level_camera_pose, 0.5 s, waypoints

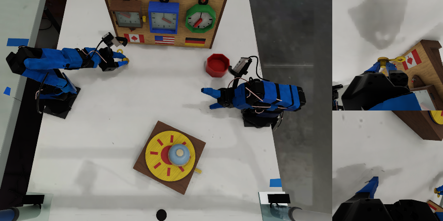R 136 579 247, -60 80 4, -80 -60 2, 114. L -150 575 424, 62 64 45, -37 -27 89, 12. Camera 623, 0 93 37, 100 0 0
R534645312440580504420440502114 L463644356562564545463473589012

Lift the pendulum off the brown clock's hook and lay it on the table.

L461651354555573539441501581000
